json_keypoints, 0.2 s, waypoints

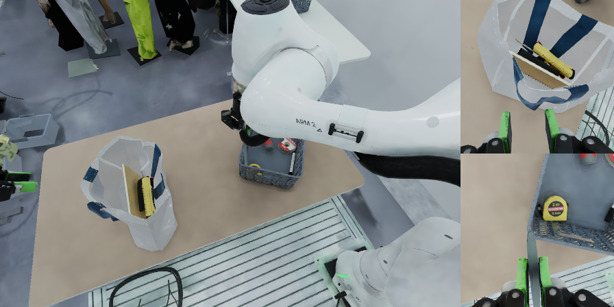R 464 -142 280, 11 -1 -99, -31 -95 -3, 9. L 467 381 339, 17 -57 -81, -85 -51 17, 33. Camera 133 20 774, 48 -17 -86, -35 -94 -1
{"right": {"points": [450.6, -141.7, 399.5, 468.7, -128.8, 280.7, 459.8, -156.0, 279.8]}, "left": {"points": [446.0, 449.4, 435.9, 444.3, 368.1, 343.7, 488.9, 394.8, 334.5]}}

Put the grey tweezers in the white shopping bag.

{"right": {"points": [448.1, -116.1, 413.6, 468.5, -107.9, 295.2, 463.1, -127.7, 294.7]}, "left": {"points": [446.0, 449.3, 436.0, 444.2, 368.0, 343.8, 488.9, 394.7, 334.6]}}
